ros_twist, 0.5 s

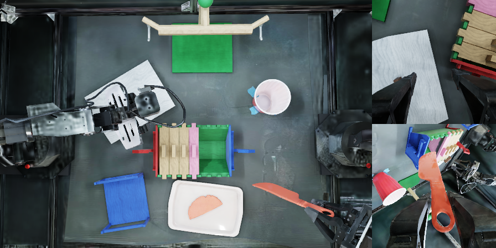R -139 -264 249, 37 73 -57, -36 68 64, 21. L 82 133 133, 14 -39 -91, -94 -35 0, 49. Camera 5 0 900, 7 2 -100, -1 -100 -2

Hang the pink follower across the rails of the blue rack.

right_twist: {linear: {x: 0.000, y: 0.000, z: 0.000}, angular: {x: 0.00, y: 0.00, z: 0.00}}
right_gripper: {position: 0.000}
left_twist: {linear: {x: -0.088, y: -0.114, z: 0.023}, angular: {x: 0.00, y: -0.01, z: -0.29}}
left_gripper: {position: 0.050}
